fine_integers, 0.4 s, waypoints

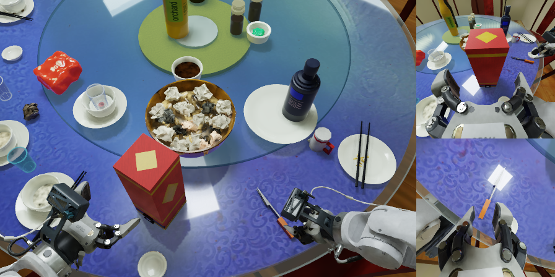R 353 -177 72, 46 47 -75, 73 -68 1, 38. L 414 218 255, 70 -68 -21, -70 -72 0, 126. Camera 137 77 900, 51 -9 -85, -18 -98 0
35284,-17694,7151,-24877,-10887,-9388,3802,41374,21775,25458,19746,-8079,15985,12559

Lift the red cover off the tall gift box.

34637,-17709,6845,-24862,-11069,-8959,3763,41373,21764,25459,19742,-8076,15985,12620
